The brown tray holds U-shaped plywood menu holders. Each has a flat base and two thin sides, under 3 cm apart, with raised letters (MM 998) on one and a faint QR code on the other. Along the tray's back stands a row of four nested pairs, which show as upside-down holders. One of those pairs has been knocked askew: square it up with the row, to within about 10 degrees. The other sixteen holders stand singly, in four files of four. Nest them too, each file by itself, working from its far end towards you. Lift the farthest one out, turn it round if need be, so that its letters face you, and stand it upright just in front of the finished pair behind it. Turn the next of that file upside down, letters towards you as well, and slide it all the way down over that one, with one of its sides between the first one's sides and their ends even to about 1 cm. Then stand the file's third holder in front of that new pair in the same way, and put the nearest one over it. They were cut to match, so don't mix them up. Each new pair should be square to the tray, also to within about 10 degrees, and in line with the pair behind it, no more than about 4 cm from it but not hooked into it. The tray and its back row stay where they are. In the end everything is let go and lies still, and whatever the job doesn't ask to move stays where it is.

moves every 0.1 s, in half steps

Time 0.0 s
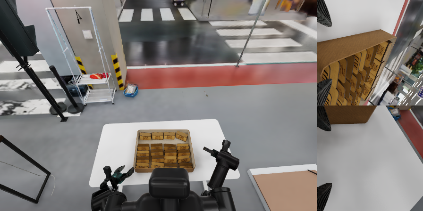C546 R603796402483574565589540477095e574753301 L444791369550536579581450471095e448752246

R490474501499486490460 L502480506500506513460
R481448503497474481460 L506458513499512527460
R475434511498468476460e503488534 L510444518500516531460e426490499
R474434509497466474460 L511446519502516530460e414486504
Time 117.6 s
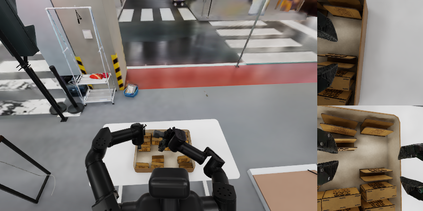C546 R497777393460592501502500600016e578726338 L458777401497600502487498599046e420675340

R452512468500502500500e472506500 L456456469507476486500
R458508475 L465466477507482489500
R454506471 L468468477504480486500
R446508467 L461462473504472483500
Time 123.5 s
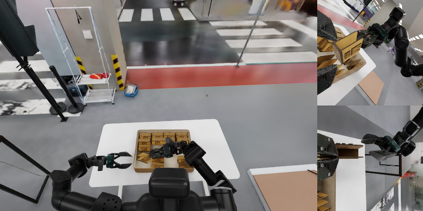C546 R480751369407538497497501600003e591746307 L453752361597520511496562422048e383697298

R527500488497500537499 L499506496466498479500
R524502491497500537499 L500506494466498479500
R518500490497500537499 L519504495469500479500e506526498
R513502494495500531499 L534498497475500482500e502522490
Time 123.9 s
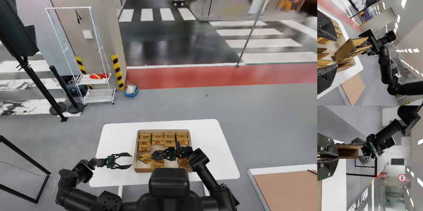C546 R484750367401512496496500600003e591750295 L455753360599508509505542409048e386702301

R510502497495500522499 L534490500481500484500
R509496498499500527499 L523492499479502484500
R512494495501498536499 L520496499470502480500
R512500495498500538499 L520498496466504479500
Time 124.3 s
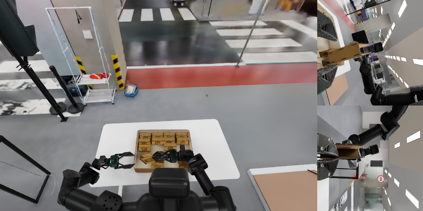C546 R486748366400493494494499600003e586753290 L459751361600498508508527404048e387704301

R512498498497500537499 L517496496469506479500
R506500498497500521499e490502503 L512498498481504487500
R503502503498502507499e515496508 L510498499481504487500e503516495
L511496501473506481500e505518496
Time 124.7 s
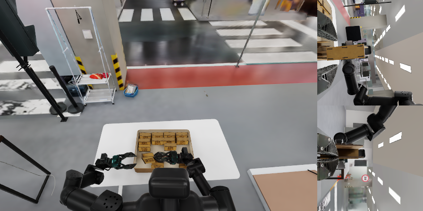C546 R487748365403476495495500600003e583754290 L462750361599486505506505400048e388707302

L514494501483502486500
L517496499
Re515496508 L508498501
Re515496508
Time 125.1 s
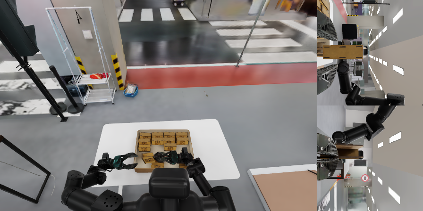C546 R487748365403476495495500600003e584753290 L464750361598482506506500400048e389708302

hold
hold
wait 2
L527494504
L555490506
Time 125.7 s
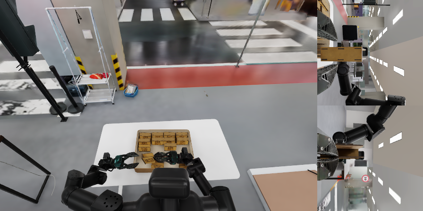C546 R487748365403476494494499600003e585753291 L468749362598483507507500400048e389708303

L551488501
L533492499
Re515494508 L517498499498502501495
Re516494510 L512500498498502501495
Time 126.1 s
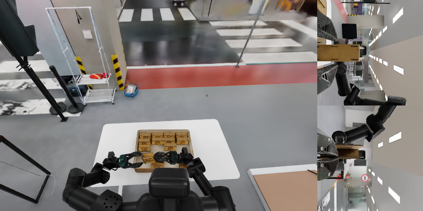C546 R487748365403476495495499600003e586753291 L474748362598483505506500400046e389708305

L506500500500500500474
L503500497500500500476
L502500499500500500482
L500500500500500500488
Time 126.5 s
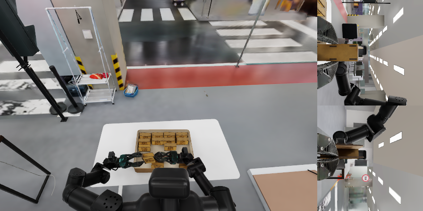C546 R488748366403476495495499600003e587752292 L474748362598483505505500400034e389707305

L500500500500500500488
L500500500500500500488
R499500498500500500514
R500500500500500500508
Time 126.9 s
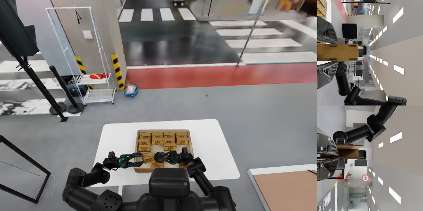C546 R487748365403476495495500600006e587752292 L474748361598483505505500400034e389707305

R518496500500500500505 L489502499
R538492502 L477504501
R560502509501500489500 L480512514500500518490
R571512513502500480500 L490516529500502534490
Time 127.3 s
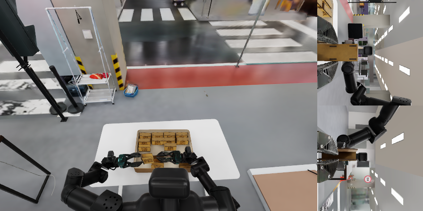C546 R495748366402480494494500600009e593750292 L472751363600492505505499400034e388705304

R574516516503502476500 L493508538503502537490
R570518514504502473500 L496508535503502537490e483458486
R567526517503500469506 L493508532501502538490e484462484
R565534521503500466506 L494504536503500537490
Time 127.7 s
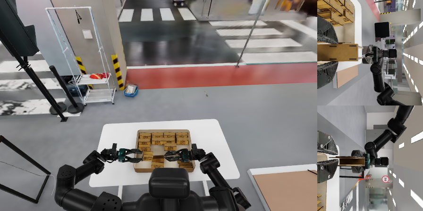C546 R509753368400500493493500600011e605743293 L471755370598521503503500400034e385696303

R563536522506500464505 L497504539503500537490
R562536521507500462500 L495506538501502538490
R561536522506500464500 L495506541504502539490
R561536522505500462500e532470513 L496506542504502539490
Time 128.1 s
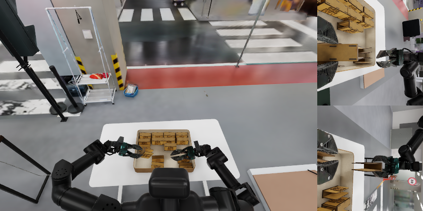C546 R521762372404527493492499600014e614736296 L469758378588548503503501400034e385689305

R561536522505500462500 L498508538501504538490
R559534523506500464500 L499506540503504537490
R561536522505500462500 L498508538503502537490
R559536521505500462500 L497510537501502538490e522482539
